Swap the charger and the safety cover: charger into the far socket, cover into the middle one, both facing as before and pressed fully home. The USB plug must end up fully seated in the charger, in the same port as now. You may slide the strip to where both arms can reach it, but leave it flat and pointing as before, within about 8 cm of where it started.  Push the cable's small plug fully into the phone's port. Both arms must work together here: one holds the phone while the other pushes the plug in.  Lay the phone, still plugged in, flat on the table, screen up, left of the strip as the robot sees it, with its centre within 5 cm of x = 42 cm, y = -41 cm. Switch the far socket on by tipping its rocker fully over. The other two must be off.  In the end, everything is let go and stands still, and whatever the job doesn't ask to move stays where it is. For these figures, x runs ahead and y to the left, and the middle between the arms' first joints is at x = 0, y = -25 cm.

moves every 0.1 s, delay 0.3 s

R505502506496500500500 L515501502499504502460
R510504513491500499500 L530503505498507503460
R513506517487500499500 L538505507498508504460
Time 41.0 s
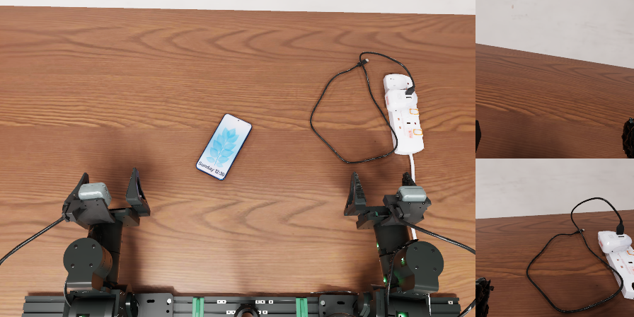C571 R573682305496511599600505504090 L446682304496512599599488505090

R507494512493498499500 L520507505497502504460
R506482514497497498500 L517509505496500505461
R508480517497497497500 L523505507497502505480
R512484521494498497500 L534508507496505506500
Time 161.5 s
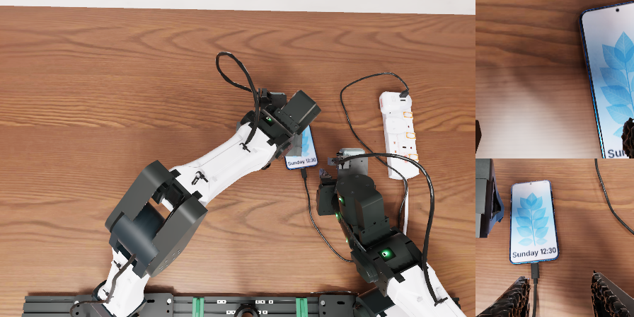C571 R554695311494563577600500507038 L522710333503591541600499494090

L483468503510500502500
L483469502510500502500
L484469502510499502500
L484469502510499501500
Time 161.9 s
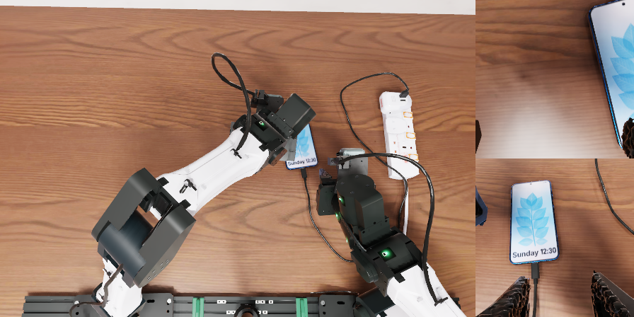C571 R554695311494563577600501507038 L518707331502590543599503489090

L485470504509498501500
L487472505509498500500
L488473506509497500500
L489474505508497499500
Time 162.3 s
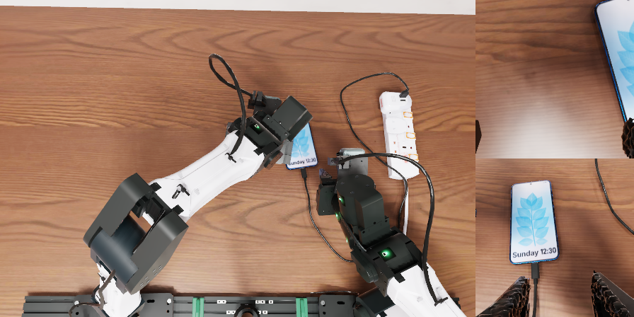C571 R554695311494563577600501507038 L516705330501589545599506486090

L490474506508496499500
L490474505508496499500
L490474505508496498500
L492476505508497498500
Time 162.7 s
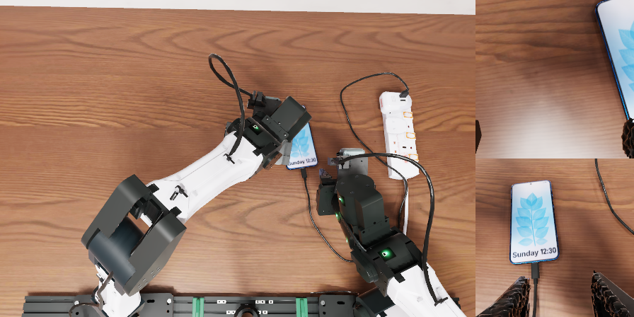C571 R554695311494563577600500507038 L516705330501589545599507485090

L494483504505497499500
L496492504503498499500
L498499503
L499500502
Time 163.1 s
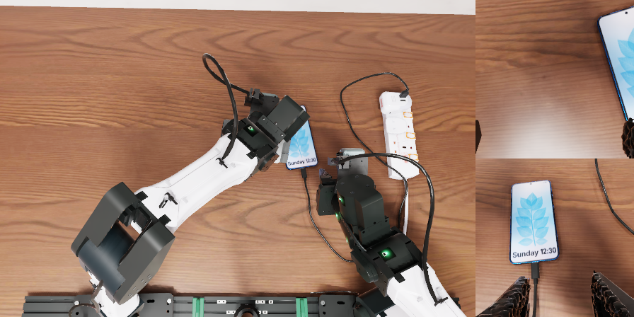C571 R554695311494563577600500507038 L514699330501587550599507486090

hold
hold
hold
hold
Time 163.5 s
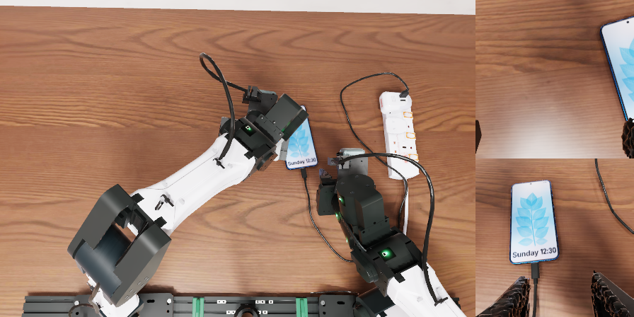C571 R554695311494563577600500507038 L513698331500586551599507488090

hold
R514501506498500500522
R527502513495501500522
R533503516494500499510
R531504516493497499500
R530504516493496500500
R528503516493495500500
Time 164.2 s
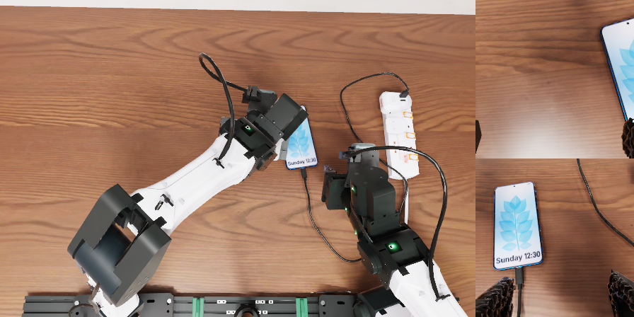C571 R561696313498566575600501502059 L513698331500586551599507488090

R528503517494495501500
R529502518494495501500
R530502517494496501500
R530502517494496500500
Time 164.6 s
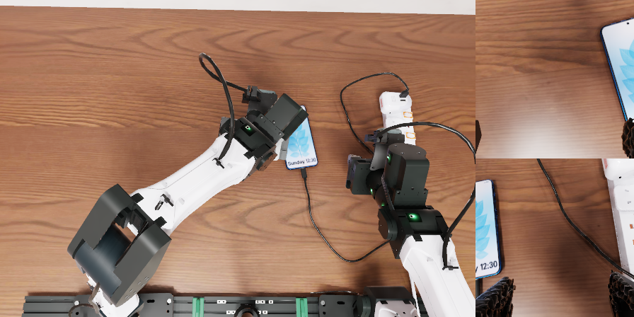C571 R576698320501573568600500497059 L513698331500586551599507488090

R531502517494496500500
R531503517495497500500
R533503517495497500500
R534503517494498500500
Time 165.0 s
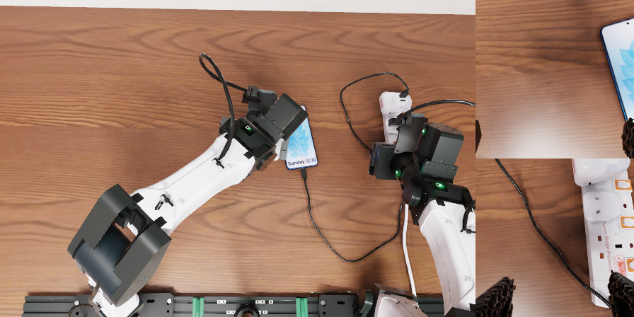C571 R586698325502578562600501496059 L513698331500586551599507488090

R534503518494498500500
R533506520495498500500
R532509522494498500500
R526510519495498500500
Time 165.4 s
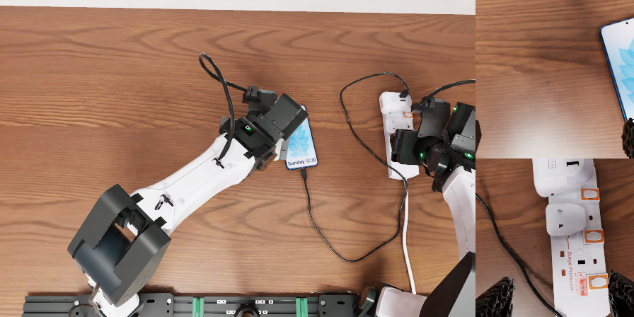C571 R599699331502583555600501495059 L513698331500586551599507488090

R522513521495498500500
R518515522496498501500
R514514517497498501500
R510516512497499501500
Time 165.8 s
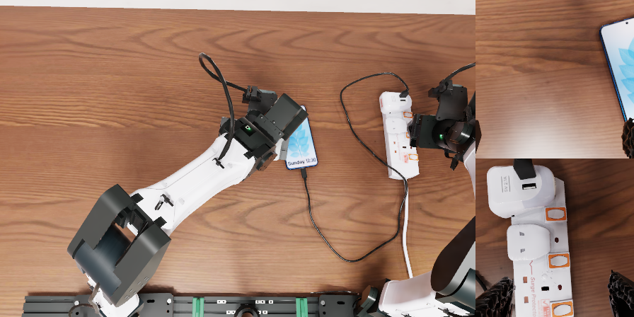C571 R609702339502587550600500494059 L513698331501586551599507488090

R508514511497499501500
R508514512
R507515509497500500500
R504514506
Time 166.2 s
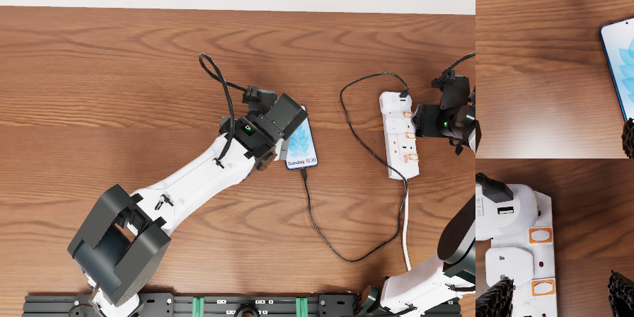C571 R613705345502588547600501496059 L513698331501586551599507488090

R503513505
R502512504
R502512505
R502512505
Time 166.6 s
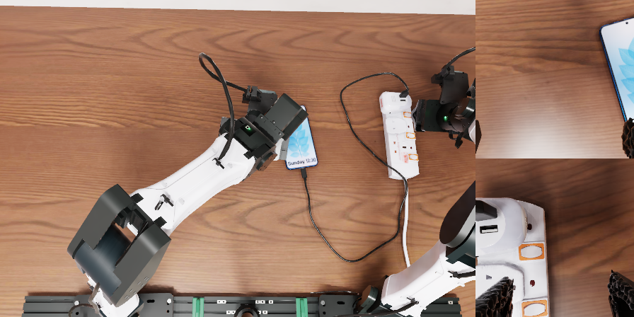C571 R615709349501589545600501495059 L513698331501586551599507488090

R501511505
R501509503
R501507502
R500505501
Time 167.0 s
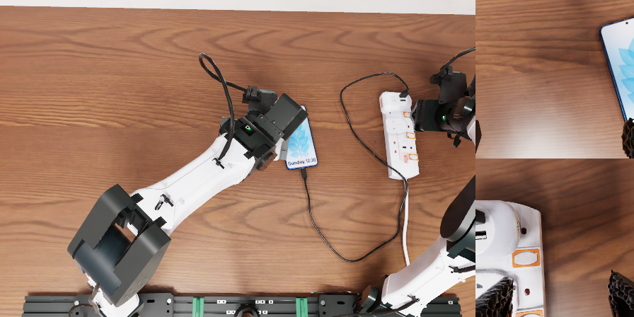C571 R616711350501589545600501495059 L513698331501586551599507488090

R500504501
R500505501
R500505501
R499505500
R499504500
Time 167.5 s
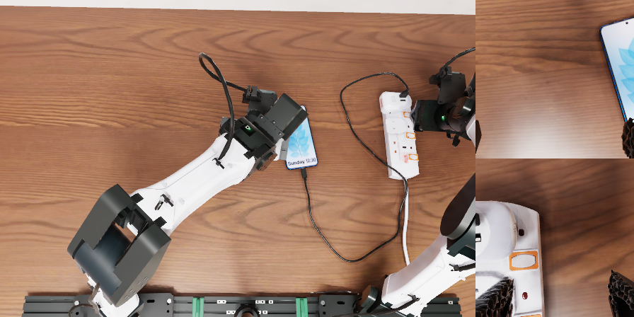C571 R616712350502589545600501495059 L513698331501586551599507488090

R499502500
R499502500
hold
hold
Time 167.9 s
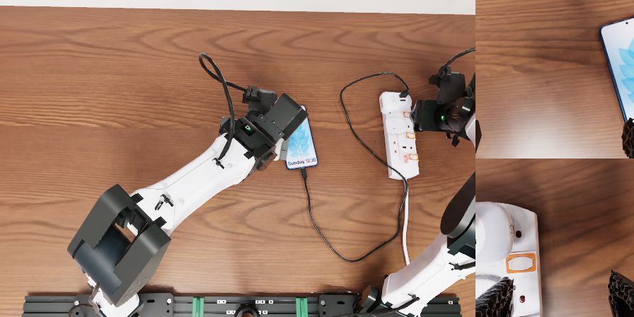C571 R617713350502590544600500495059 L513698331501586551599507488090

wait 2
R499504503
R498508506
R498510506
R499509506
R501506505
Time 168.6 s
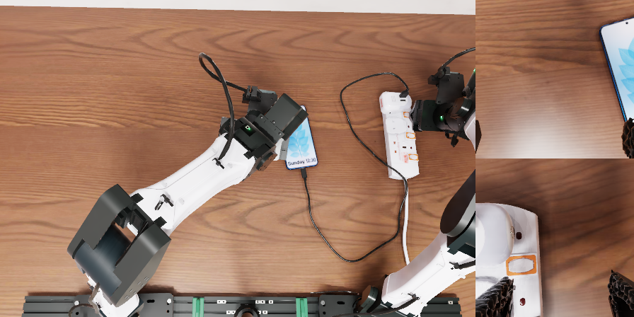C571 R616715351502590544600500496059 L513698331501586551599507488090

R501505503
R501505502
R501508501
R500508500
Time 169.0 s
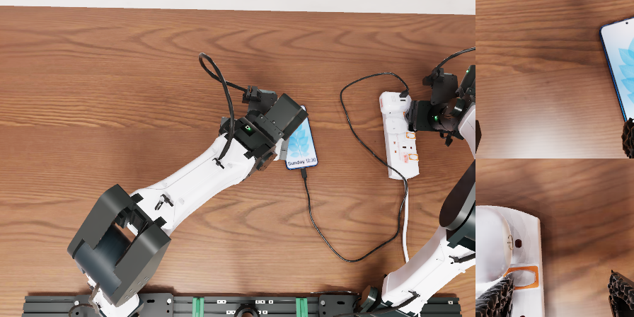C571 R616718353501590544600500496059 L513698331501586551599507488090

R499508498
R497509497
R496509497
R495509497
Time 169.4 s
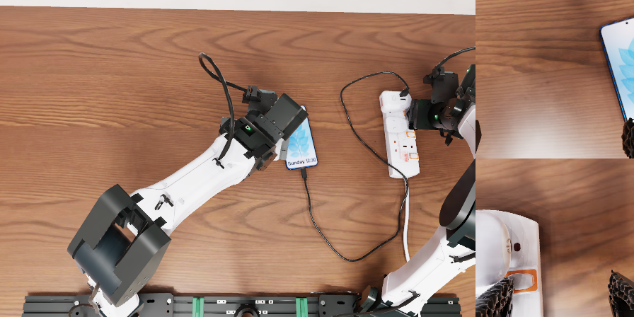C571 R616717354502589546600500496059 L513698331501586551599507488090

R494509497
R494509496
R494509496
R495510496498500502500
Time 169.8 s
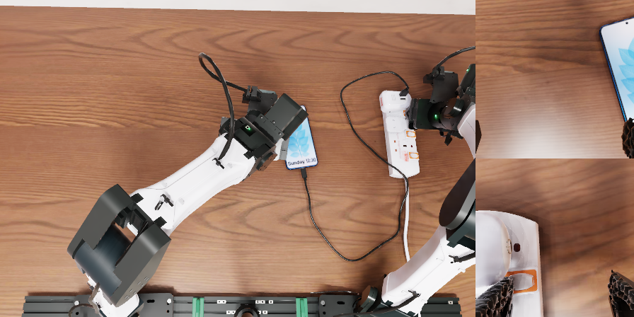C571 R616717354503589546600499496059 L513698331501586551599507488090

R495510495498500502500
R495510495498500502500
R495509495497500502500
R495509494497500502500
R495509495497500502500
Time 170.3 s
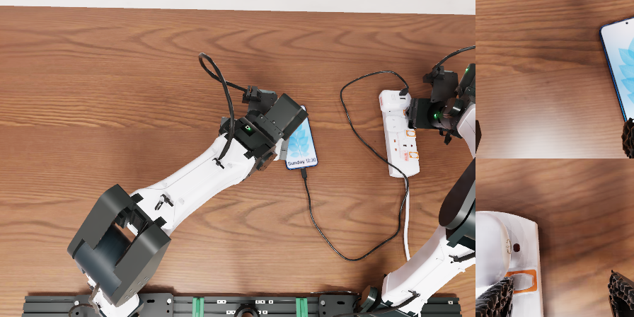C571 R616717354503589546600499495059 L513698331501586551599507488090

R497505496498500501500
R498500497
R499496498500500500500
R501491499
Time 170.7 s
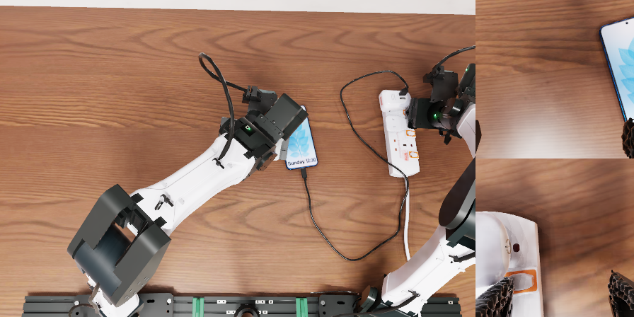C571 R616717354503588547600500495059 L513698331501586551599507488090

R500489499501500499500
R500486499
R501478499503500498500
R501470497503500498500
R503461490503500498531
R507451485505500497531
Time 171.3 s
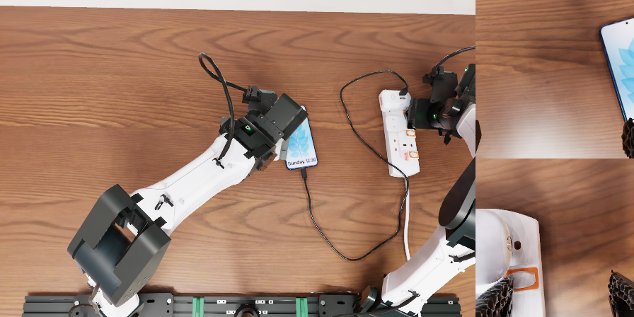C571 R616717354502589546600500494060 L513698331501586551599507488090

R512448476505500497514
R515450470506499497500
R519453464506499497500
R517455463505498497500
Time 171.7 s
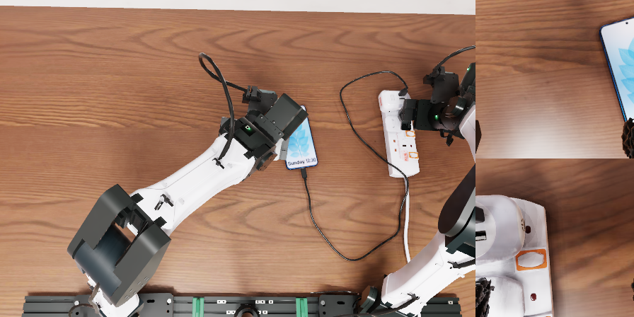C571 R614711349502590543600501495090 L513698331501586551599507488090

R511464476505497498500
R507472489506497497500
R503480496505497498500
R503483496504498498500
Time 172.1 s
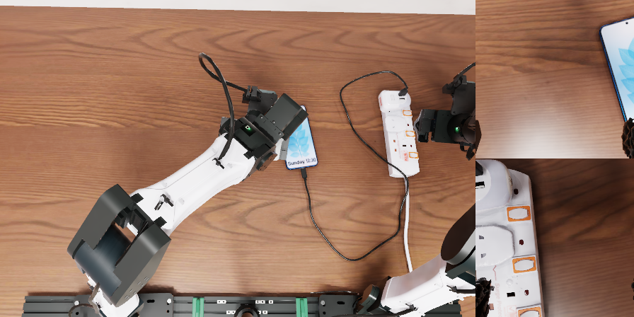C571 R619702338503590544600500493090 L513698331501586551599507488090

R504481497505498498500
R504481497505498498500
R503483497504499498500
R502489498
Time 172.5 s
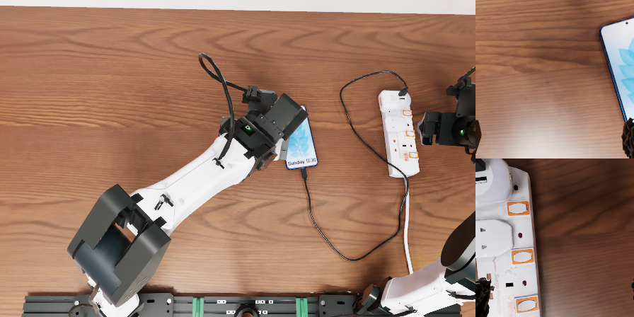C571 R619702338502590544600500494090 L513698331501586551599507488090

R501496499
hold
hold
hold
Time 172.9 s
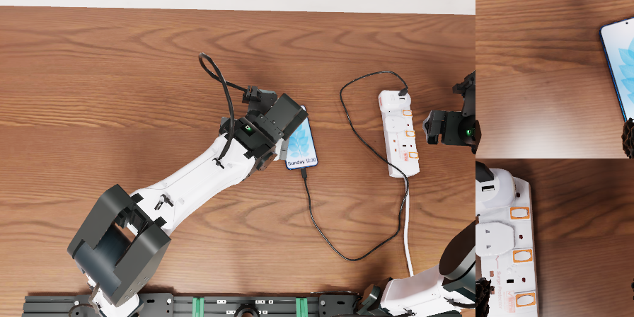C571 R619697338503588548600499496090 L513698331501586551599507488090

hold
hold
hold
hold
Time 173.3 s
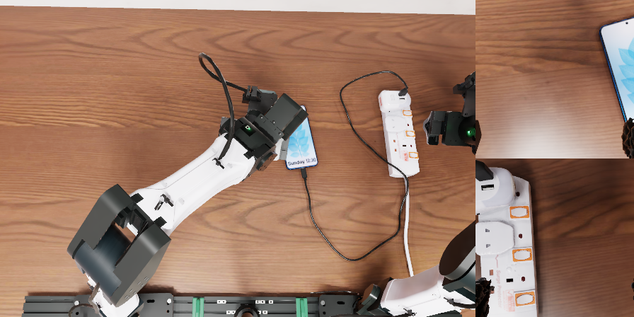C571 R619697337503588548600499496090 L513698331501586551599507488090

hold
hold
hold
hold
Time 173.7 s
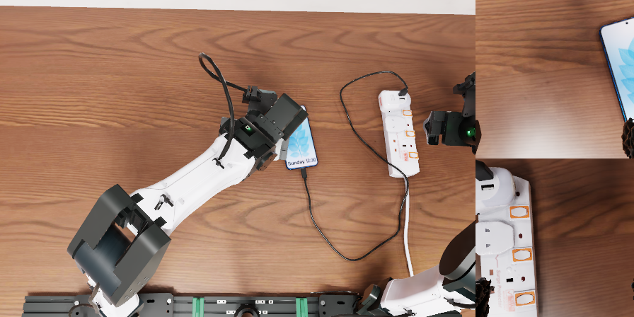C571 R619697337503588548600499496090 L513698331501586551599507488090

hold
hold
hold
hold
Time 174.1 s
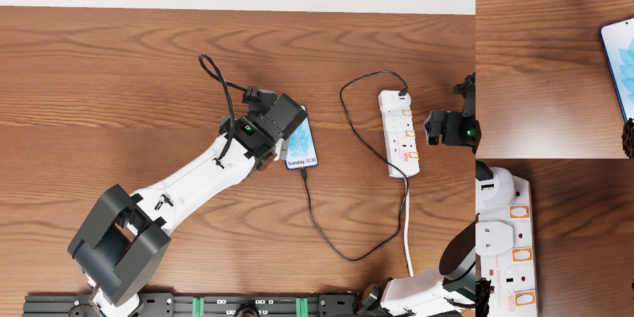C571 R619697337503588548600499496090 L513698331501586551599507488090

done
